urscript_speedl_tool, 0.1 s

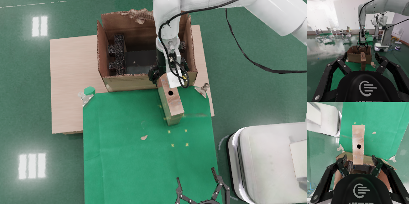R 59 1039 338, 6 98 -21, -96 0 -27, 93. L 116 832 7, -27 11 96, 96 5 26, 99. Camera 1327, 0 97 24, 100 0 0

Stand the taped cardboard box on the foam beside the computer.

speedl(in_tool([-0.055, -0.031, 0.102, 0.00, 0.07, 0.06]), a=5) # right
rq_move(35) # right
speedl(in_tool([0.000, 0.000, 0.000, 0.00, 0.00, 0.00]), a=5) # left
rq_move(0) # left
